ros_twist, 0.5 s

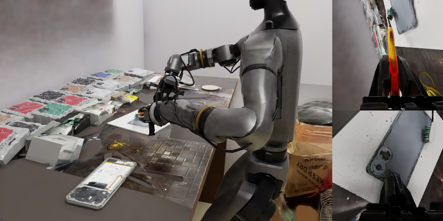R 339 -56 17, 5 59 -81, 84 41 35, 0. L 303 138 59, 85 -42 -32, -22 27 -94, 12. Camera -87 790 339, 41 -85 -33, -90 -43 1

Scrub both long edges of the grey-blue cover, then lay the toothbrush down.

right_twist: {linear: {x: 0.000, y: 0.000, z: 0.000}, angular: {x: 0.00, y: 0.00, z: 0.00}}
right_gripper: {position: 0.000}
left_twist: {linear: {x: 0.013, y: -0.052, z: 0.000}, angular: {x: 0.00, y: 0.00, z: -0.15}}
left_gripper: {position: 0.000}
